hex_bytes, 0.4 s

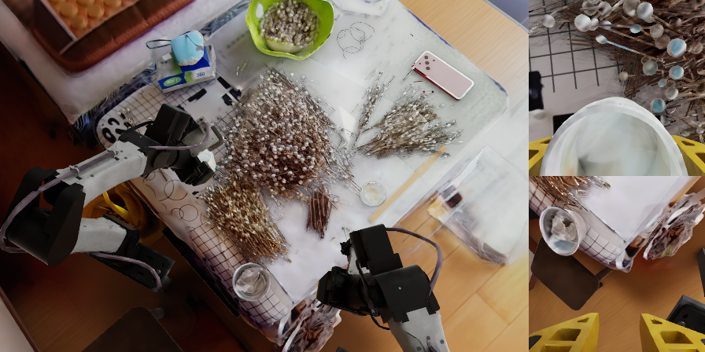R 130 911 119, -37 93 7, 91 37 -19, 25. L -153 1032 450, 40 88 27, 56 0 -83, 62. Camera 1088, 0 93 37, 100 0 0

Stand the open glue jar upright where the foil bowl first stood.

800800800800800800B9080080480280080080074A
